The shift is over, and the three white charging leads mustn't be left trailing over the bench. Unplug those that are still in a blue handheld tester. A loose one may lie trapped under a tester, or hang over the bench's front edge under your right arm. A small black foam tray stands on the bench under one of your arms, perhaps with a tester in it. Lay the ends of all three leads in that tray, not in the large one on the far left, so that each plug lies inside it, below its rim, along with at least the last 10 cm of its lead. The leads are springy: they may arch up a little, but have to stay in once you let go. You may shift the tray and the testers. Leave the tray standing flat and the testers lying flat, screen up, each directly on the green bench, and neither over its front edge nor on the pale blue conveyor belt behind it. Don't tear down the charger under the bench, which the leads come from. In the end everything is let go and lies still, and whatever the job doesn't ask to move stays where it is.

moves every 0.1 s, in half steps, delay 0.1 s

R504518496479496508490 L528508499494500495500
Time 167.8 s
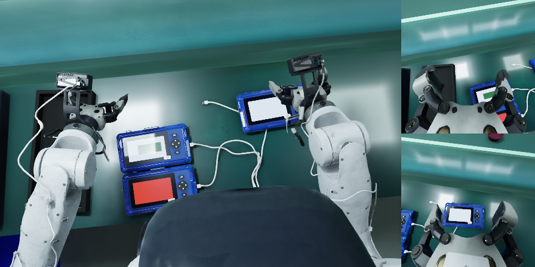C581 R555711322480558579597499525121e584705206 L434709309505559580600500494120e407691189

R509536495460494516490 L556516500487500490500
R520544500447494520480 L600524501478500483489
R522550498439492523485 L627528502472498479489
R528552501437492523477e604444598 L646530504471500475485
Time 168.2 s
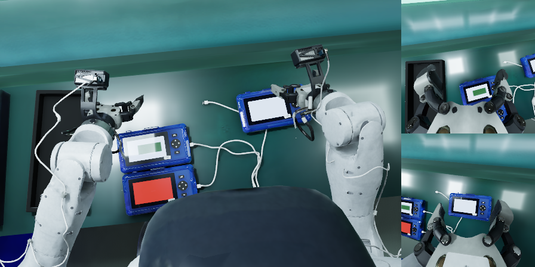C581 R555719319468577555594519528106e587703215 L448713309509568572600491496115e412694195

R530554501437492521484e641412592 L648532505471500475491
R557576490440492513480 L648534505469498474487
R564586485444494514487 L649534503468498476491e568502578
R562576485467498508492e545452529 L649532503468500476487e568496572
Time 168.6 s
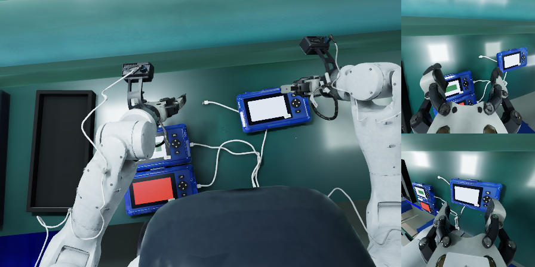C581 R561732317451586516587546520082e605691231 L477720309522580556596473502099e428698210

R562560489490500501500 L647534500468500476491
R535534490 L647536500468498476487
R513514491e525480497 L647538498468498476491
Re528472503 L639548499474500479490
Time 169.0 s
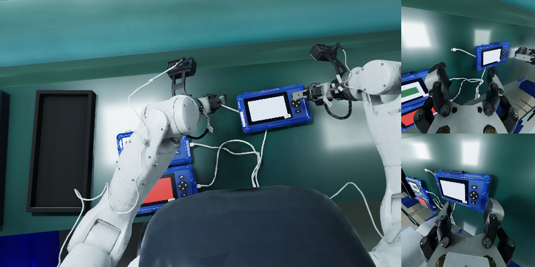C581 R569741315449585508585550516078e610686234 L507727309535586538590458511084e444697222

R506502499 L631560499478500483494
L595564499487500492500
L567556497494500497500e539486510
Re520478502 L530534497e511494507
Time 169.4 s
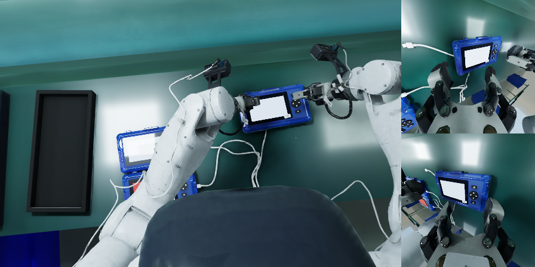C581 R570741316449586508586549516078e613683234 L529738309543586528586451516077e460694226

Re520478502 L508512497
R508502499 L502500502
hold
hold
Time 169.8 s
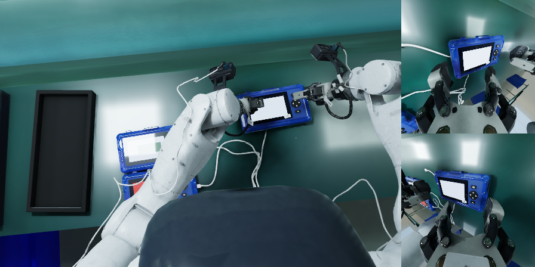C581 R570741316449586508586549516078e615680235 L532741309543586527586452517077e461693227

hold
hold
hold
hold
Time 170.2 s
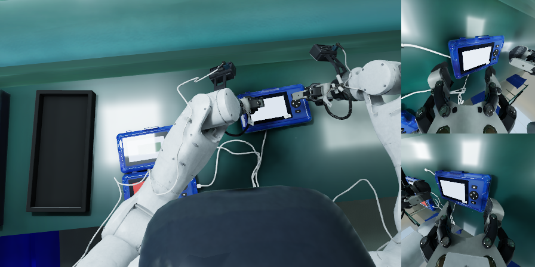C581 R570742315449586508585549516078e615680235 L532741309543586527586451517077e461693227

hold
hold
R500514500 L500514500
R500530500 L500530500
R498542498 L500542498
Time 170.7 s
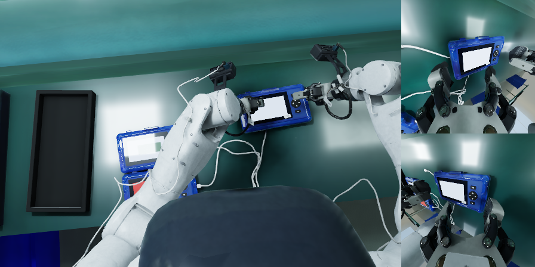C581 R570743316449586508586549516078e615680235 L532743309543586528586451516077e462693227

R496546496e500498504 L500546496
R496544496e501496506 L502542496
R502540496 L502540496e491498507
R502522498 L500524498e485498510
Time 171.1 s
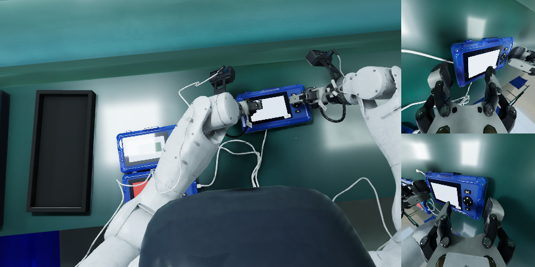C581 R570751315449586508586549516078e614681236 L533751309544586527585451517077e463693226

R496508500500500500462 L492512501500500504463
R496500500500500500462 L496502502502500502463
R496500500500500500473 L498502500500500500474
R488498499500498504491 L506498497500502498491
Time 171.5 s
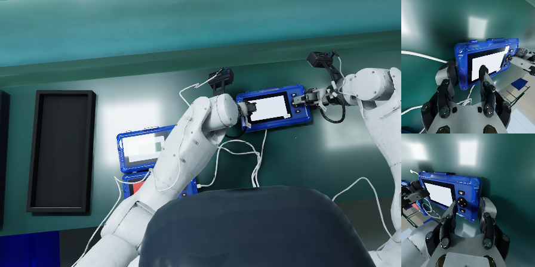C581 R572754316451587508587548515048e614681236 L531753309542587527586453518047e461693227

R484498498500498504495 L510494497
R482496498 L510494497
R482496498 L510494497
R482482498502498504506 L510480497
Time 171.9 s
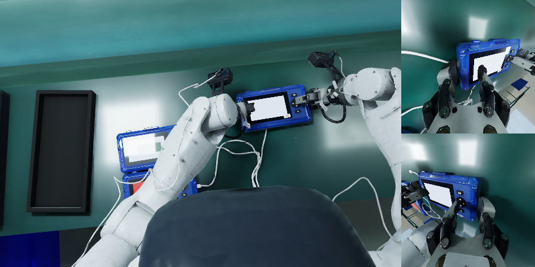C581 R573754316451587508587548514044e615680236 L531754309542587527586453518043e461693227

R482466498 L510464497
R484456498 L512452499
R488456501e518476502 L516448502
R488474499e513482506 L514464500
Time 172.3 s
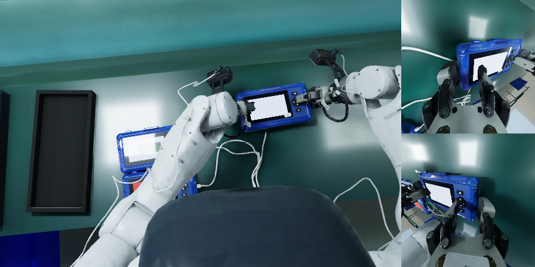C581 R572748315451587509587548514044e616679235 L530749309541587527586453519043e460693228

R488488499 L514478500e493498507
R484496496 L512488497
R486496498 L512488499
R486496498 L514488500
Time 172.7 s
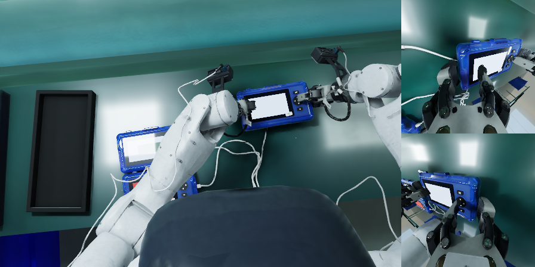C581 R572746316451587509587548514044e617677236 L530747309541587527586453518043e458693229

R486496498 L514488498
R486496496 L514488498
R486496496 L514488498
R486496496 L514488498
R486496498 L514488498
R486496498 L514488498
R486496496 L514488498
R486498496 L514488498
R465496508 L493488507
R444496518 L472488517
R425496526 L453488527
R420496527 L448488530
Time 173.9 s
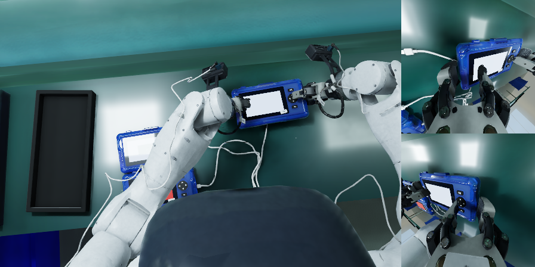C581 R565746319451587509587548514044e614679239 L524747312541587527586453518043e455693230

R418496527 L446488530
R418496527e463504540 L447488528
R415496523e463502540 L443488524
R413494520 L441486522
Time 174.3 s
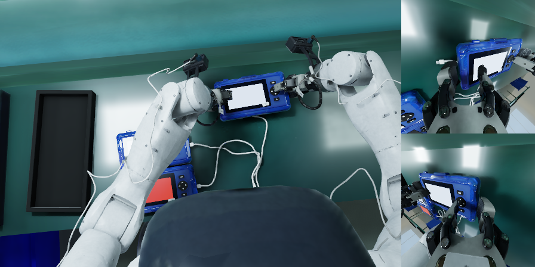C581 R554747324451587509587548514044e608681245 L512747317541587527586453518043e448693231

R412494512 L438488515
R411494508 L439488509
R437496501 L465490504
R438496497 L466490498
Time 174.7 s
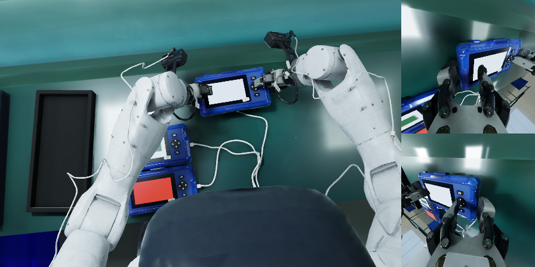C581 R538746326450586509586548515044e600682250 L497747320541587528587453518043e440693231

R428496494 L456490493
R432494494 L460492496
R432492492 L460494494
R424494494 L453490491
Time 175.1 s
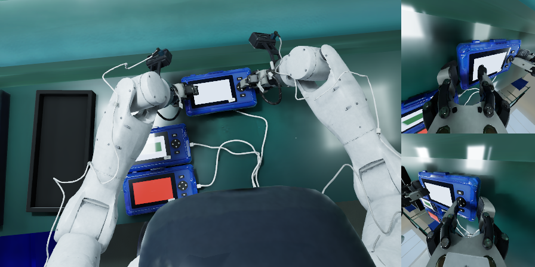C581 R529747326451587509587548513044e595684252 L488746319542587527586453518043e434693229

R432492492 L460494494e461496492
R434492493 L462494494e458494493
R424494492 L453492493
R433494490 L460492496
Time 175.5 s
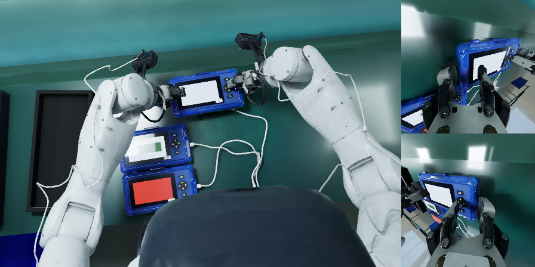C581 R519747325451586509587548514044e591685254 L477747318542587527586453518043e427692227

R435494491 L462492494
R426494494 L455490491500504496500
R433492490 L460494494
R435492491 L462494494
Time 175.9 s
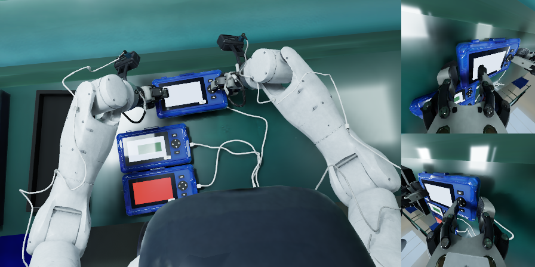C581 R508747324450586509586548514044e584686256 L466746318541587527586453518043e421691225

R426496492 L455492491e457486489
R433492490 L460494494e458484493
R435492491 L460494496
R426494494 L455492493
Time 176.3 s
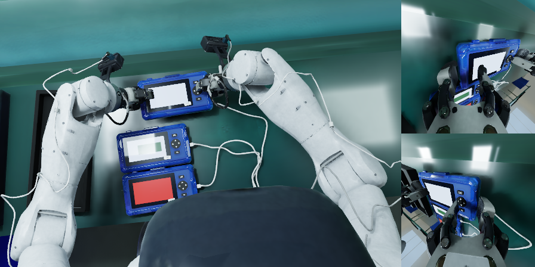C581 R497747324451586509587548514044e576686257 L455746316542587527586453517043e414689223

R433492490 L460494496
R441494491 L468498494
R444498494 L471500493
R439496489 L465502492e473484493
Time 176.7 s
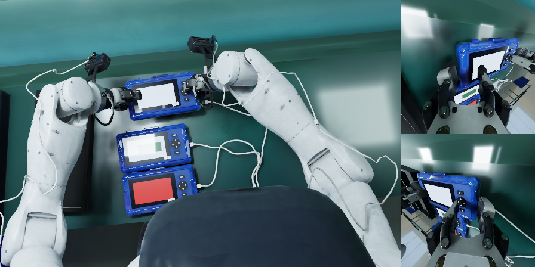C581 R488747323450586509587548514044e570686259 L446746316542587527586453517043e410687222

R459494491 L487500494e476486497
R472504495 L500508498
R480514496 L508514499
R481516494 L508516499
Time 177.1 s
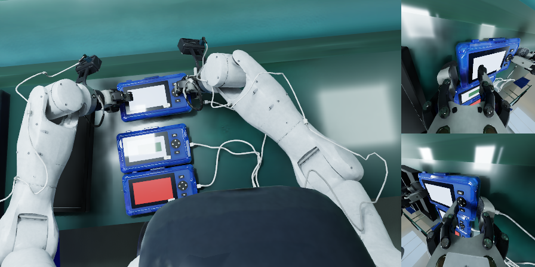C581 R482749322450586509586548514044e565686259 L440749315541587527587453518043e406685221

R485512494 L510514499
R485506494 L512508499
R487506494 L514506500
R486508496 L514508500
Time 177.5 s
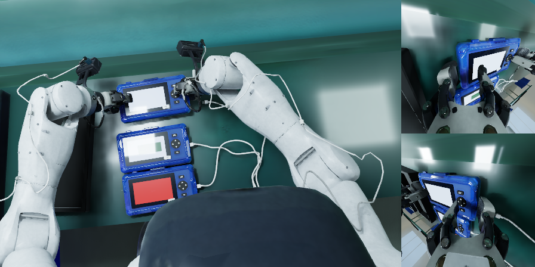C581 R482752322450586509586548514044e564686259 L440751315542587527586453518043e407686221

R489510495 L514510500
R489508495 L514510500
R489502495500498502533 L514504500500504498533
R487500494500498502533 L514500500502504498533e496496502
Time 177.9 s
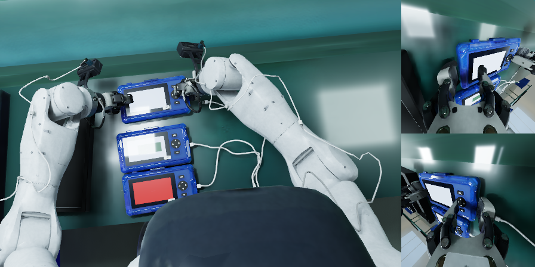C581 R481754322450586509586549515052e563686259 L441754315543586527586452517052e407686222

R492500497500498500523 L508498499500502498524e492494501
R502504500500500500506 L496500498500500500507
hold
hold
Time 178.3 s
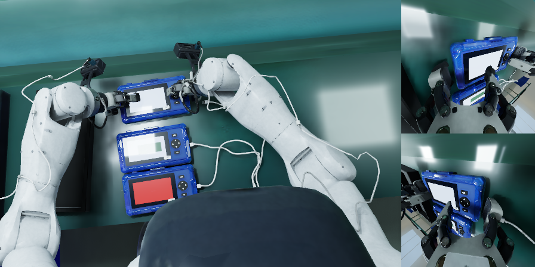C581 R479753321449586508585550515074e562686259 L442753315544586527586451516075e407685222

hold
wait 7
R506472501502502496500 L496476500500500504500
R510444501507504493500 L492452499501502508500
R532406506515504490500 L477416493504504515500
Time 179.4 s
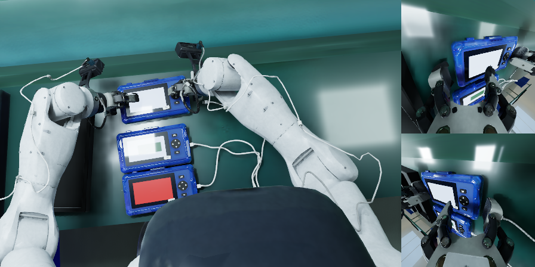C581 R481751322451587510587548514074e565686259 L441751314542587527587453517075e405685221

R554388506520506486500 L461394486508504519500
R595416511524508487495 L432416458513504524491
R624452508523506489495 L411452430515506528491
R646480506519508488491e608510452 L397480412513506530486e421438397
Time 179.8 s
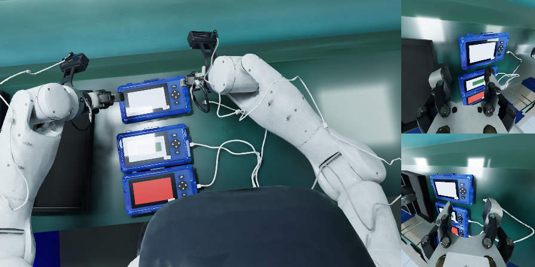C581 R495733323460588524591538515072e579685258 L431734309530590532593464512071e395678213

R646482506519508490493e599508443 L397484412513506528490e427424393
R642482504519510490489 L396486408513506528486
R646484506521510488492 L398488406511506525491
R644482506521508488489 L402496407511506525487
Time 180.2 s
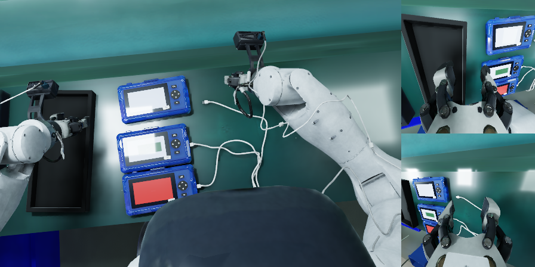C581 R528729326470586542595527514061e601684246 L408729290513590542599484505053e381662191

R587492500511504493492 L438502439506504517491
R587490500511506493495e542494452 L449508438505504513495
R553492498508502497500e522502464 L457502457505502509500
R590492504511508493493 L435518432507502513500
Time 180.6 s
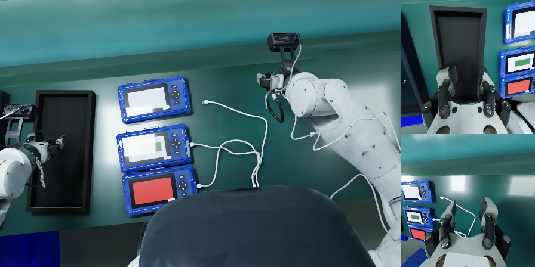C581 R545727327475583549597521513055e612681237 L397729281506588547600493502045e378649178

R612486504515506492493 L419526418517502512500
R650482507519510488489 L412552402517496506495
R649484503519510488492 L418566404518494502495
R647488502517510488490 L436558422514496502500
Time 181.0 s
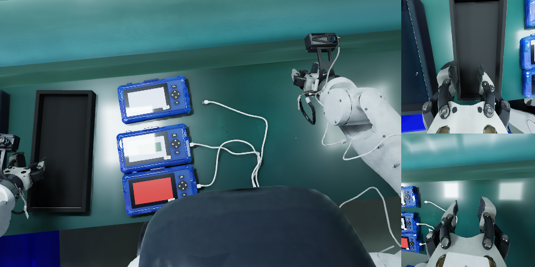C581 R569724329483577561599514510047e623675226 L383735267501581558600499499042e386651160

R647488502517510488493e544446434 L452546440508496501500
R647488502517510488490e535448440 L475522471
R645490500517510490492 L489512487
R617494499513508491492 L496502498
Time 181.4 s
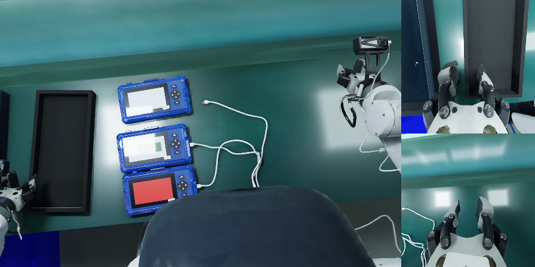C581 R601719332493567574600504505035e632663214 L376742257500578562600500500040e391652152

R589500496507508493495 L496502498
R543504495502504496500
R516504498
hold
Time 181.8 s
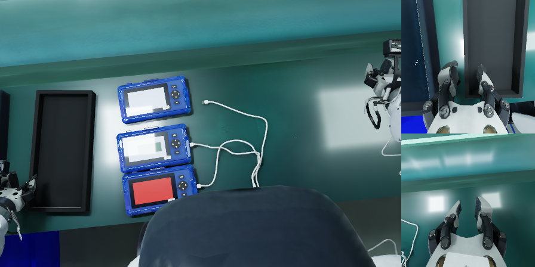C581 R612719331498564576600501502032e634659209 L376743257500578562600500500040e391652152

hold
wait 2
L498516500
L498532500502500500500
L498546498502500498500
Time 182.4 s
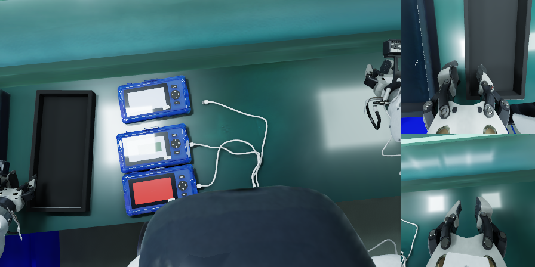C581 R612719331498565576600501502032e634659209 L375745257500578563600500501040e391653153

L498552498
L498546498502500500500
L500536500
L502518500500500500460
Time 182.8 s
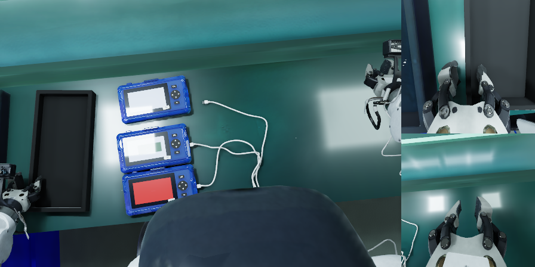C581 R612719331498565576600501502032e634659209 L375753257500577564600500500040e391657155

L502506500498500500460
L502500500500500500472
L502500500500500500488
L502500500500500500488
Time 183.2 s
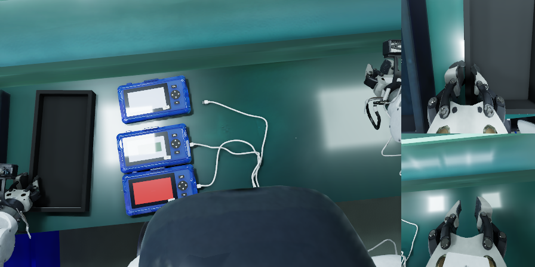C581 R612719331498565576600501502032e634660209 L375755257500577564600500501013e392658156

L502500500500500500488
L504476500
L508452499
L510426501
L512414501
L510420503
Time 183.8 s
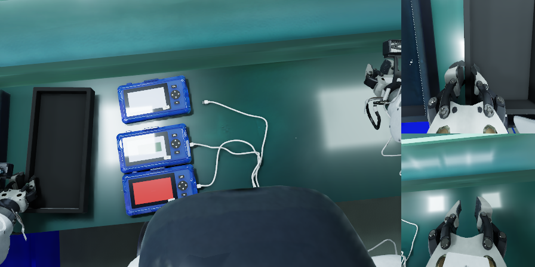C581 R612719331498565576600501502032e634660209 L376745257500577564600500500013e392654152

L510430503
L506462501
L502486500
hold
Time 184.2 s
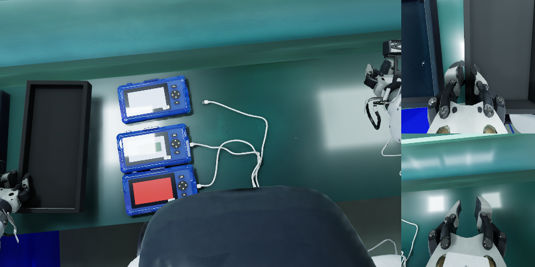C581 R612719331498565576600501502032e634660209 L378734257500577564600500500013e394650148

hold
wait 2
L529500509500504500490
L556500518500510500490
L601498533500520500490
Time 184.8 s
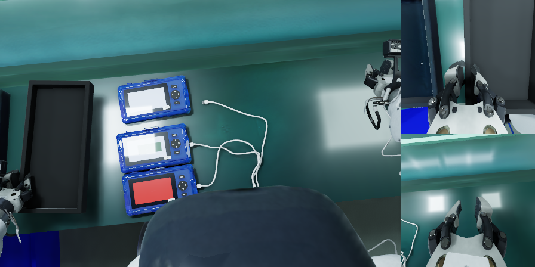C581 R612719331498565576600501502032e634660209 L381734258501577564600500499013e393650149

L626498542500524500490
L646496548500528498490
L646498548500530498490
L645496550502530500490
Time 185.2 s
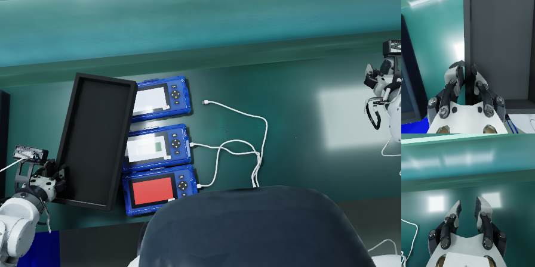C581 R612719331498565576600501502032e634660209 L405734265511577563599500483013e389652156

L645496550502528500490
L648496549502528498490
L646494548502526500490
L646494548502524500490e534604574
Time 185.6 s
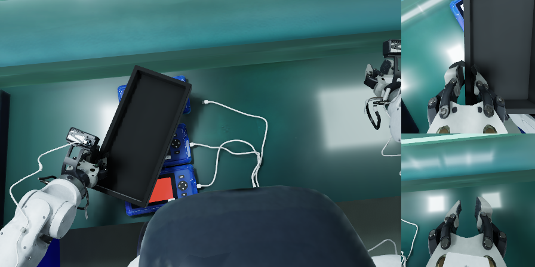C581 R612719331498565576600501502032e634660209 L433735274522578559594500465013e385661172

L651490551504522496490
L651492551502520496490
L648494547502518498490
L648494547502516498490
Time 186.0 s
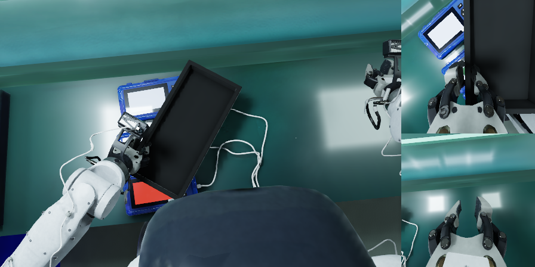C581 R612719331498565576600501502032e634660209 L466734284531577555587500450013e397683188

L648496543502514498490
L646496543502514498490
L647498539500514500490
L643500538500514500490
